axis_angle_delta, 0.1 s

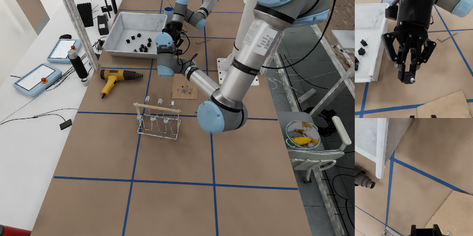R 455 -32 143, 21 64 -74, -88 -20 -43, 27. L 441 95 214, -8 -67 -74, -99 12 0, 24. Camera 377 1111 1000, 2 -57 -82, -100 -3 0

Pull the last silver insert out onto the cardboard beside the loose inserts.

right position: -1.6 -1.2 0.1; rotation: 0.53 0.66 -0.53 29.2; gripper: 0.0
left position: 0.5 -6.5 -0.6; rotation: -0.30 0.02 -0.95 4.9; gripper: 2.3
